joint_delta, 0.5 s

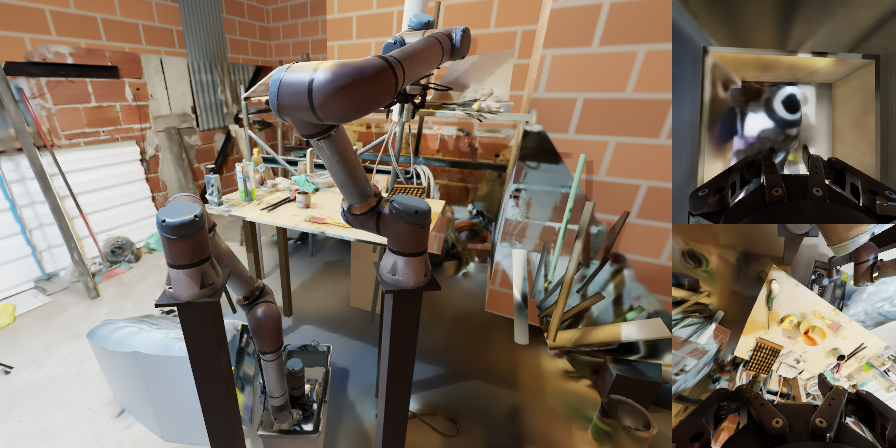R joints 44 -126 110 -94 -69 -40, 376 -364 1341, 48 1 -88, 2 100 3, 87. L joints 18 64 24 -177 -91 -61, 219 60 50, 0 0 -100, 19 98 0, 46. Camera -806 -23 1443, 92 -9 -39, -10 -100 -1

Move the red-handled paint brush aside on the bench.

L500317845337500500499
